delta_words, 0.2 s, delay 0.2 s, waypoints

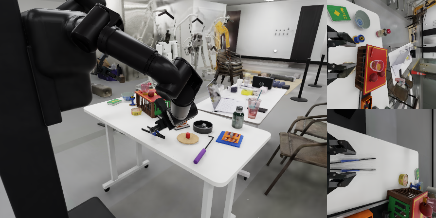R -48 509 999, -51 64 57, 74 -1 68, 45. L -310 291 1327, 68 57 46, 56 0 -83, 42. Camera 542, 0 36 93, 100 0 0

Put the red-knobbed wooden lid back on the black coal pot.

R right 39 up 24 near 28 tipnear 1 cw 5 open 1 L right 0 open 1
